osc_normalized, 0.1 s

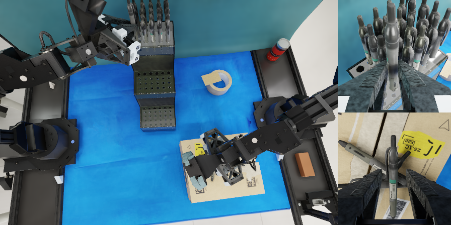R -133 -119 178, -4 13 -99, 95 31 0, 26. L 195 71 408, 67 -64 -37, -69 -72 0, 8. Camera -146 18 779, 29 -3 -96, -11 -99 0

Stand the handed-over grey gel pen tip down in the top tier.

[-0.002, 0.001, -0.010, 0.000, 0.000, 0.000, 0.00, 0.000, -0.002, -0.009, 0.000, 0.000, 0.000, 1.00]
